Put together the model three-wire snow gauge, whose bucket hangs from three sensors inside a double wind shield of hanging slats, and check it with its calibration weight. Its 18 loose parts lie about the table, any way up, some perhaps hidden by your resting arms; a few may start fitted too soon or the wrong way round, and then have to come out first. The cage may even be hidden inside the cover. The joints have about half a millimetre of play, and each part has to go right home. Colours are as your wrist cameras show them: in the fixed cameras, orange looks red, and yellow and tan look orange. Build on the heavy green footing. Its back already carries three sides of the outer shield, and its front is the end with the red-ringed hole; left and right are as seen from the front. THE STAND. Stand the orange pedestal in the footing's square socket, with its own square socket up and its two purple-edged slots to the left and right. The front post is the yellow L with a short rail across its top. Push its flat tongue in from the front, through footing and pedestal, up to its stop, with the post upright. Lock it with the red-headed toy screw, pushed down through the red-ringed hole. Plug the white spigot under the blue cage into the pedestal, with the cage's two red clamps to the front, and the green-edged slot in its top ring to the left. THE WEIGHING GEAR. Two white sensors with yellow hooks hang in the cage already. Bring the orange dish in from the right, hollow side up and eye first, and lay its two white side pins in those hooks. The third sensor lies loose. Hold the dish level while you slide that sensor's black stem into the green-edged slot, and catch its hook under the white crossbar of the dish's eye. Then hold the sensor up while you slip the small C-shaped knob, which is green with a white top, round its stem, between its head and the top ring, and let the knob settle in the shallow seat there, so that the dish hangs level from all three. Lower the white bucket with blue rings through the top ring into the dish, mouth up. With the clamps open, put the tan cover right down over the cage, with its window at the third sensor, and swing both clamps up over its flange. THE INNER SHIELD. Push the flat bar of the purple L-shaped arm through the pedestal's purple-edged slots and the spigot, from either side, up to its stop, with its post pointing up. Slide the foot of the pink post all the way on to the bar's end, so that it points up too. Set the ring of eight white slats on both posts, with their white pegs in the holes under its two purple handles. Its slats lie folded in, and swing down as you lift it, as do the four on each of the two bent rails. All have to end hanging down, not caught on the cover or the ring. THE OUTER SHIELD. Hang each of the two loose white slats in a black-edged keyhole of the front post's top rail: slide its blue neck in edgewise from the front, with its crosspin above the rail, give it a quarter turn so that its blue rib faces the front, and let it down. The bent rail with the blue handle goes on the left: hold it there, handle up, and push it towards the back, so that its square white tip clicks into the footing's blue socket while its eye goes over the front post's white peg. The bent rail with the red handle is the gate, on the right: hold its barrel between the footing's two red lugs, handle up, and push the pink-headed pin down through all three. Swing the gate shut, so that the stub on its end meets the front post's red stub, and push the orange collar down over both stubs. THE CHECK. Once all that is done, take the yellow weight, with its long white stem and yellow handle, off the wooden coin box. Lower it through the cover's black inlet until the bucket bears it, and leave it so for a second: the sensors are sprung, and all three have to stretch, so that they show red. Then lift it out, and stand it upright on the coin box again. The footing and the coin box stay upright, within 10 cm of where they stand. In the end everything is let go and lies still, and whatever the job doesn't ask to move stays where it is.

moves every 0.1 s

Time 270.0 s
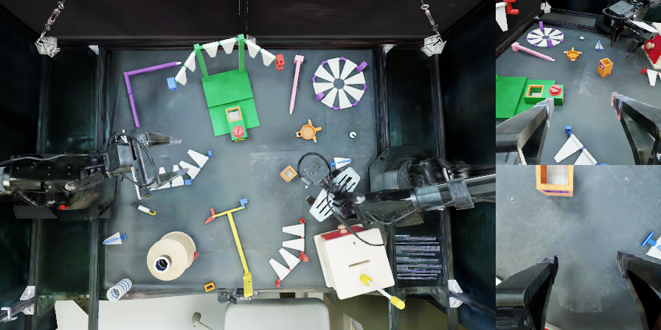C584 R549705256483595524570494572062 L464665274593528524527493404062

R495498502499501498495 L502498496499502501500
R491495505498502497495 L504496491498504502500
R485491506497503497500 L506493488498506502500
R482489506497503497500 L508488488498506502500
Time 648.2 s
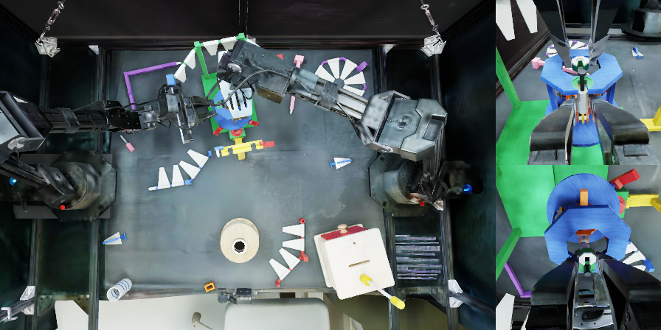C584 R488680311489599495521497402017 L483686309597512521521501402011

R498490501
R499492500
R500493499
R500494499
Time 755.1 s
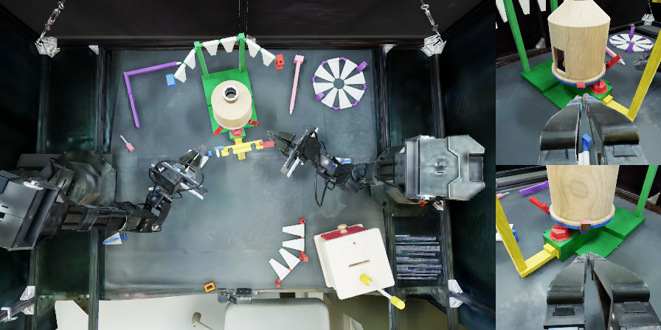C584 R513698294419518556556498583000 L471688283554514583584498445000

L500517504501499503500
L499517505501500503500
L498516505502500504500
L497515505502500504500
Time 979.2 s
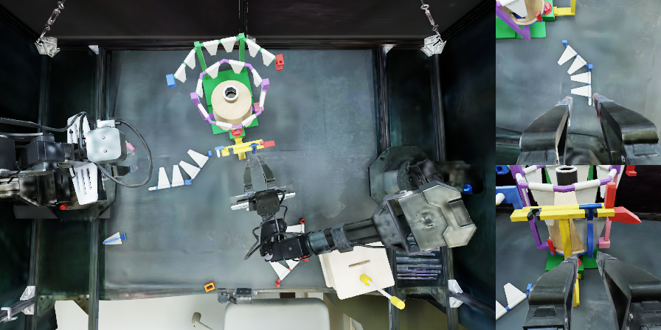C584 R502676275482517597598500518019 L443647268549587506519496402021

R498495483499497502500 L502515487496502506500
R499495486 L501513490496502505500
R497493489499497503500 L500513489496502505500
R493492491498495504500 L499514488496502505500
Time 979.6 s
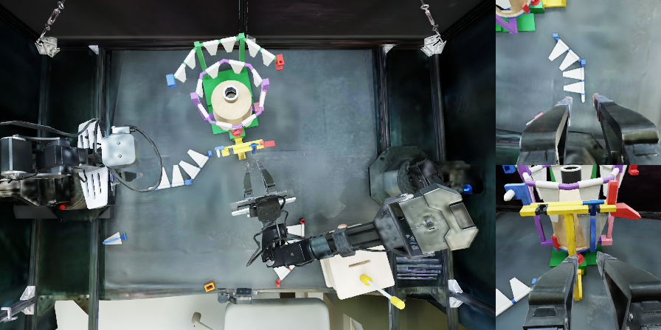C584 R502675271480517596598501521019 L444651265543590501518492402021

R491491491498494504500 L499515486497502506500
R489490491498494505500 L499515486496502506500
R490491491498494505500 L499515486496502506500
R490490491497493506500 L498515487496502506500
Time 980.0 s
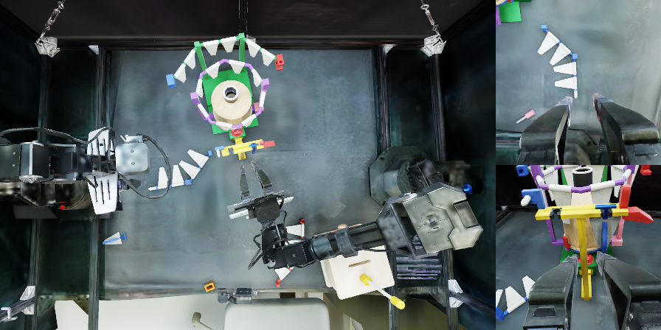C584 R498673270474518595596505526019 L445656261538592496517489402022

R489489491497493506500 L498515486497502506500
R493492492498494504500 L498512489497501505500
R493492492498495504500 L498511488497501505500
R493492491498494504500 L497513488497501506500
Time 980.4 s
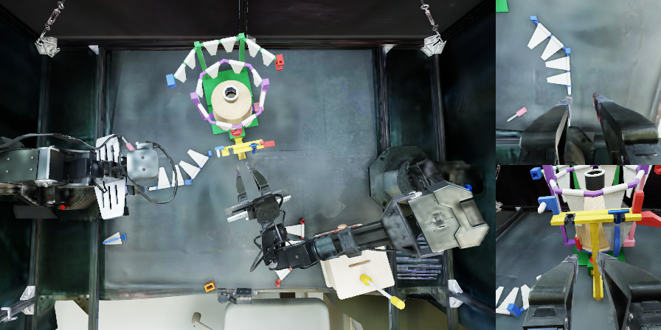C584 R495671269468519593595510531019 L445660257532594492517486402022

R492491491498493504500 L496514487497502506500
R492491491498493505500 L495514486497502506500
R492491491498493505500 L494514486497501506500
R492492491498493504500 L495515486497501507500
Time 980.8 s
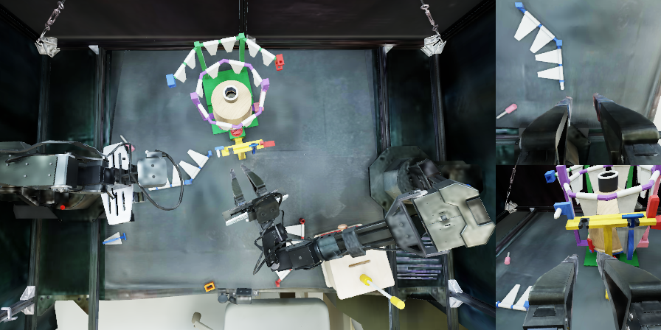C584 R492669268461520590592515537019 L444665253526596489517484403022

R493492491498493504500 L495514486497502507500
R495494492499495503500 L495510489498502505500
R495493492499495503500 L494510490498501505500
R495492491499494503500 L493512489498501505500
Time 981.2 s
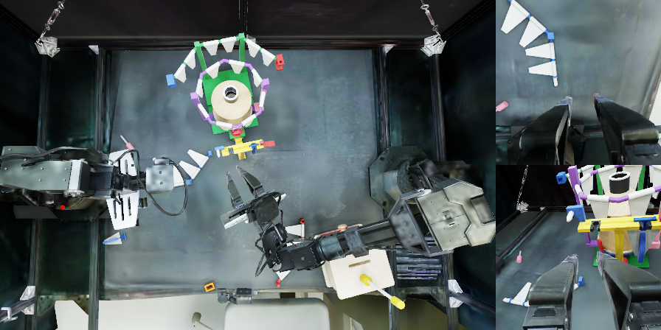C584 R489667266455519587589518541019 L444668250520597486517483403022

R493491490498493504500 L492513487498501506500
R493491490498493504500 L492513486497501507500
R493491490498493504500 L492513486497501507500
R494491490498493503500 L492513486498501507500
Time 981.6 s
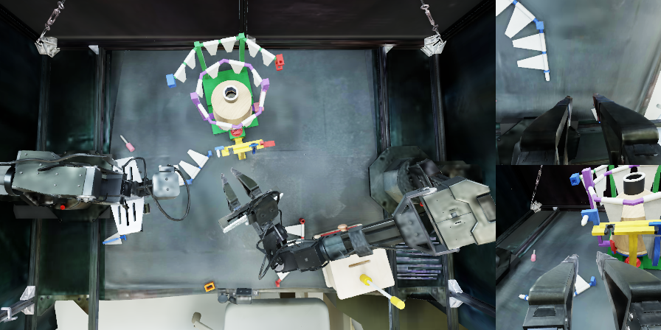C584 R486665264449519584585523547019 L442673246513598483518481403022

R494491490498493503500 L492512487498502507500
R496493492499495503500 L493509490498502505500
R496493491499495503500 L492509490498501505500
R496492490498494503500 L490510489499501506500
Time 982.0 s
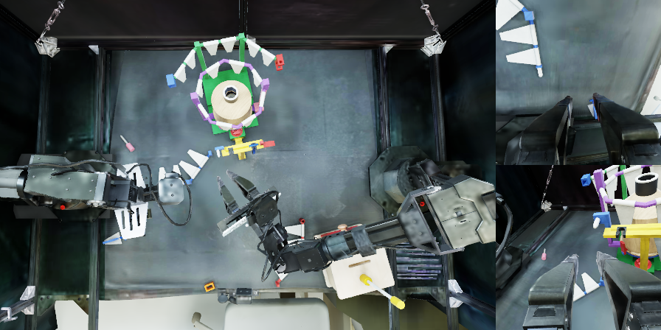C584 R485663263444519581582526551019 L441676243507598481518480404022

R495491489498493503500 L489512488499501507500
R495491489498492503500 L489512488499501507500
R494490489498492503500 L488512488498501507500
R494490489498493503500 L488512488498501507500
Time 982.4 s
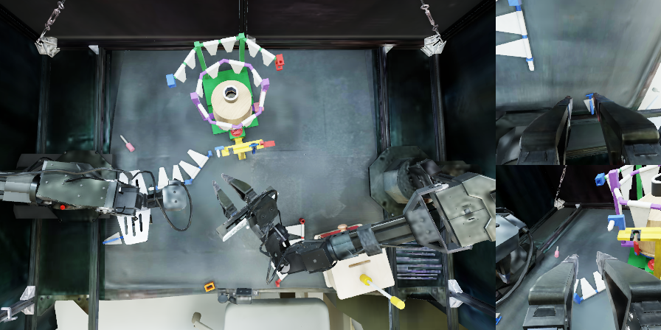C584 R482660261438519576577529556019 L439680239500598480519480404022

R495491489498493504500 L489511487498501507500
R495490489499493504500 L488511488499501507500
R496489489499493503500 L487511488499501507500
R496490488498493503500 L486510488499500507500
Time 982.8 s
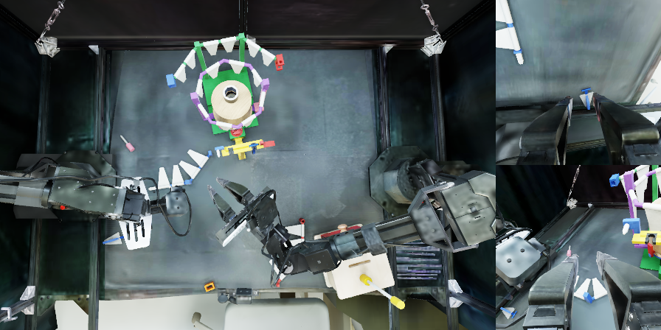C584 R480657258432518571572533561019 L436684236492597478520480404022

R496490488498492503500 L486510489500500508500
R496490488498492503500 L486510489500501508500
R496489488499492503500 L485511489499501508500
R496491489499493502500 L486510490499501507500
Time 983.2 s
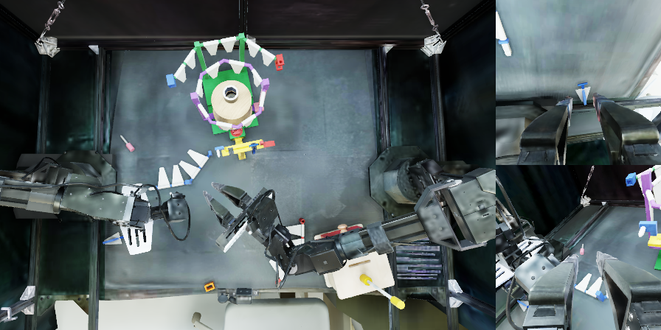C584 R477653255425516564565537566019 L432688232483596477522481404022

R497491488499493502500 L485509491500500507500
R497490488498493502500 L484509491500500507500
R497489487498493503500 L483509491500501508500
R498489487498492503500 L484509491500501508500
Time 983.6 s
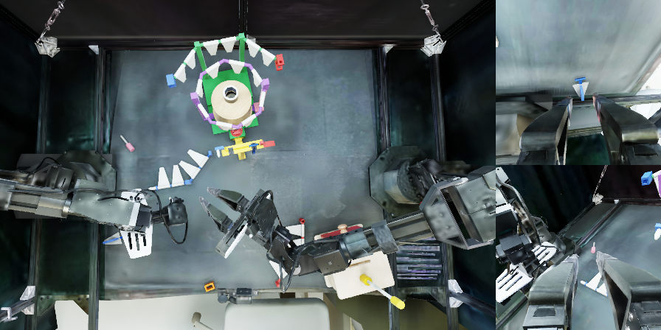C584 R476650251420515558559540570019 L429691229475594477523483404022

R498489487499492503500 L483509491501501508500
R498489487499492502500 L483509491501500508500
R498491487499493502500 L484508492500500507500
R499492487499493502500 L484507493500500507500
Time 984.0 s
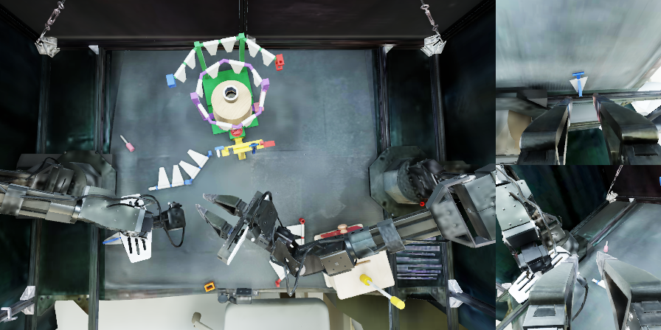C584 R474647248415514552552542574019 L425694226468592477525485404022

R499491487499493502500 L483507493501500507500
R500490487499492502500 L481507493502500508500
R500490485498492502500 L481507493502501508500
R500490485498492501500 L480508493501501508500
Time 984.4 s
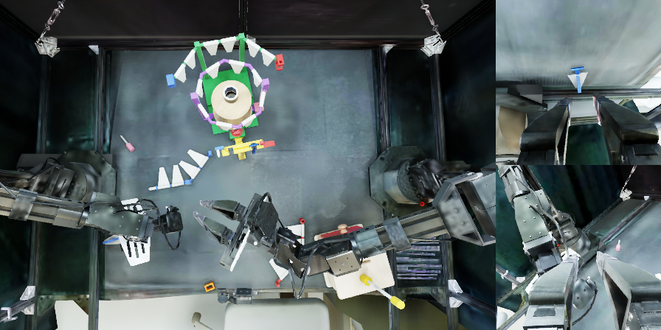C584 R473644244411512544545545578019 L421697223460589479526489404022

R500490486499492501500 L480508493501500508500
R500493488499493501500 L484505495501500507500
R501492488499493502500 L483504496502500507500
R502492487499493501500 L481505496502500508500
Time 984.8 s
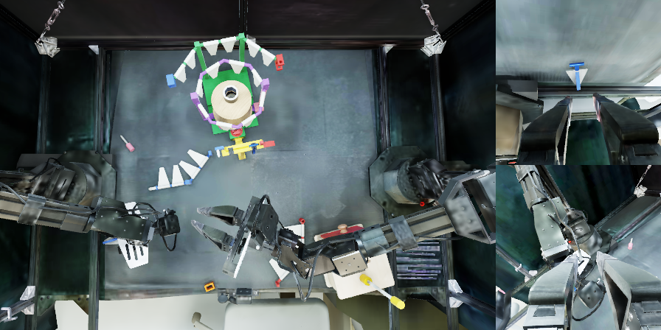C584 R473641241408511537538546580019 L417700221454587480527492404022

R502490486499492501500 L479506495502500508500
R502490485499492501500 L478506496503500508500
R502491485500492501500 L479505496503501508500
R503491486499492501500 L479505496503501509500
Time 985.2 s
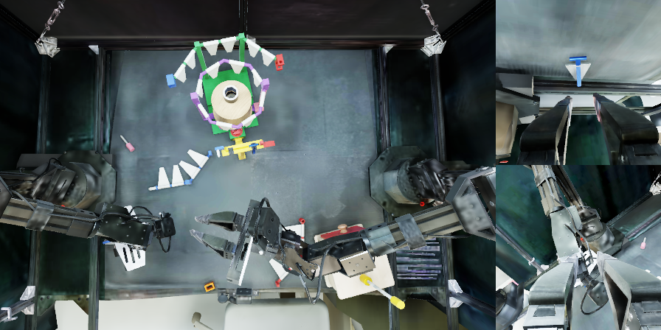C584 R473637237405510529530547583019 L411703219447583482528497404022

R503494489499494501500 L483503498502500506500
R503493489500494501500 L489500499501500504500
R504493487500492501500 L493499500
R505491485499491501500 L494499500
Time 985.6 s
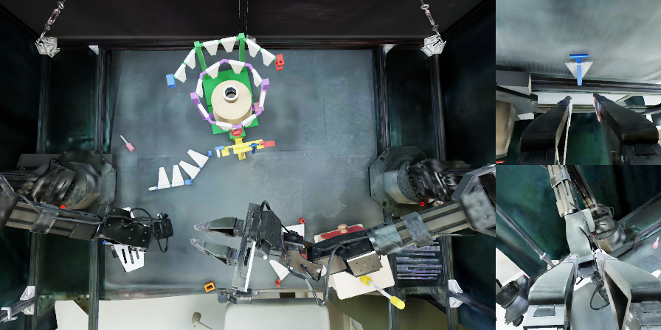C584 R473634233402508521522548585019 L409704219444581483528499404022

R505490484499491500500 L494498500
R505491485500491500500 L494498500
R505493488500493500500 L495498500
R506494488500493500500 L497498501
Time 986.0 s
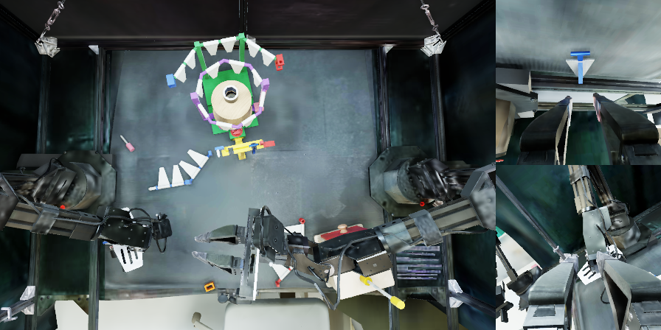C584 R474631228401508512514548587019 L408704219443580483528500404022

R507495487500492499500
R508494485500491499500
R508493485500491500500
R508493486500491500500
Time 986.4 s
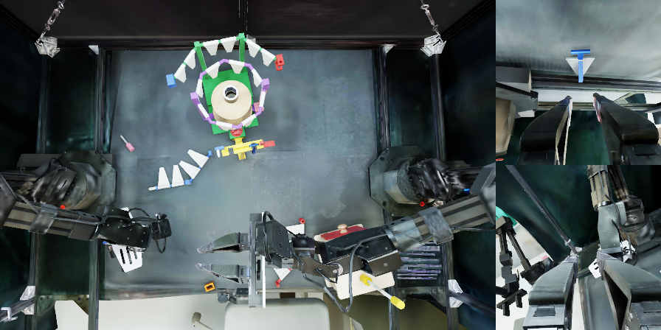C584 R477627223400507501504548588019 L408703219443580483528500404022

R507495489500493499500
R508496490501493499500
R509496489501493499500
R510496487501492499500
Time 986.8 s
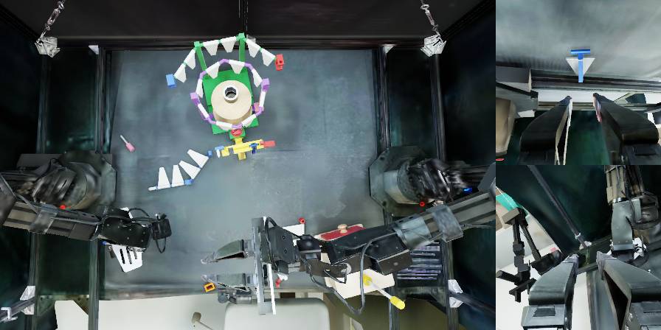C584 R479625219401507492496546589019 L408703219443580483528500404022

R511496487501491498500
R511497486501491498500
R509499490500493498500
R510500491501494498500
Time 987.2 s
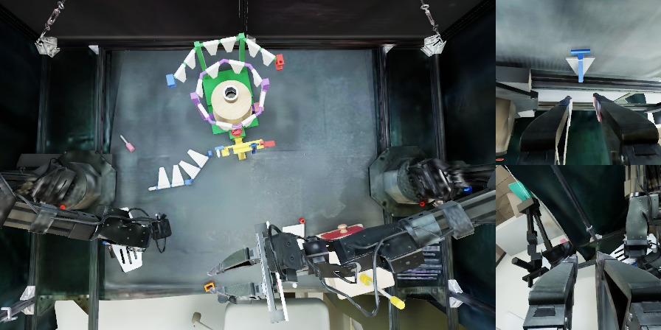C584 R483623215402509482488545588019 L408703219443580483528500404022

R511500490501493497500
R513499490502492497500
R513499489502492498500
R513500489503492497500
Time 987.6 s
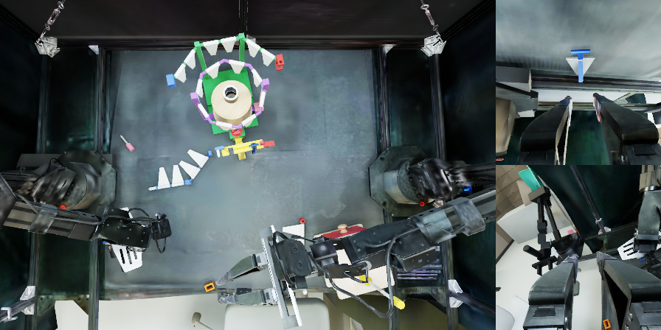C584 R487621211404511474481543588019 L408703219443580483528500404022

R511502491502494497500
R512502492501494497500
R514504492502493497500
R515504491502493496500
